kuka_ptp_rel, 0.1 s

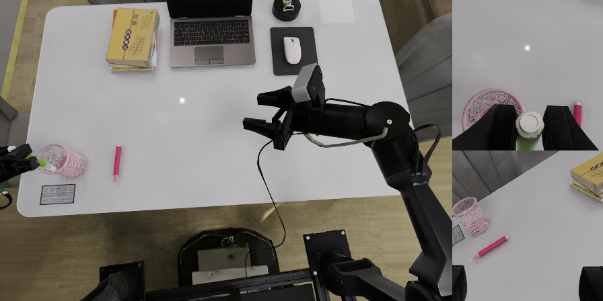R joints 3 87 -73 72 58 -66, 354 -82 299, 35 86 -36, 80 -48 -36, 60. L joints 34 81 -75 -25 61 36, 321 413 262, 65 1 -76, 3 -100 2, 13. Camera 160 -1 748, 26 -3 -97, -8 -100 1

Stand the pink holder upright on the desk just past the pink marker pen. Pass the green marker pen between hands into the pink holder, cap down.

R: PTP_REL {A1 -0.04, A2 0.00, A3 0.05, A4 0.03, A5 0.01, A6 -0.09}
R: GRIP(60.2)
L: PTP_REL {A1 -0.26, A2 0.19, A3 -0.21, A4 0.61, A5 -0.29, A6 -0.95}
L: GRIP(0.4)
